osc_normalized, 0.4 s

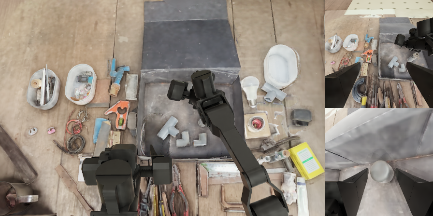R 604 46 39, 62 27 -74, -7 -92 -39, 52. L 357 197 278, 75 3 -66, 2 -100 -1, 86. Camera 272 95 895, 29 5 -96, 1 -100 -5

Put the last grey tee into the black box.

[-0.008, -0.001, 0.008, 0.000, 0.002, -0.007, -0.26, 0.000, 0.000, 0.000, 0.000, 0.000, 0.000, -0.99]
